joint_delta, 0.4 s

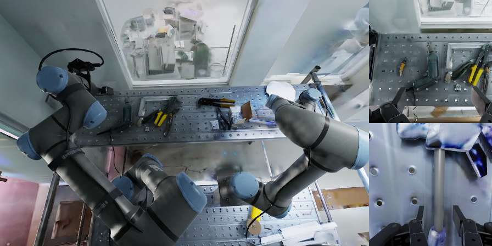R joints -121 -110 -113 -46 90 61, 392 -662 482, 0 0 -100, -100 4 0, 41. L joints -45 -54 -110 -84 71 39, 375 346 881, 49 2 -87, 2 -100 -1, 88. Camera -117 -4 1531, 46 -2 -89, -4 -100 0

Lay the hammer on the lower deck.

R500486493521500500461
